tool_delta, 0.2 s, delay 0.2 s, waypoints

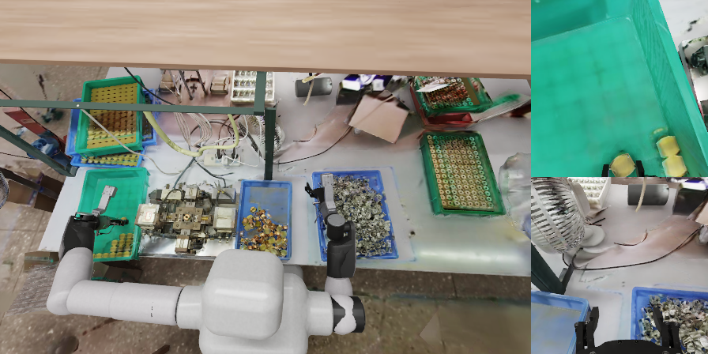R 211 1058 429, -10 55 83, 99 1 11, 70. L -679 1219 316, -1 96 28, 98 7 -19, 36. Camera 1261, -1 92 40, 100 1 0

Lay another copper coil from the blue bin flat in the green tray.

L500500503500501500484
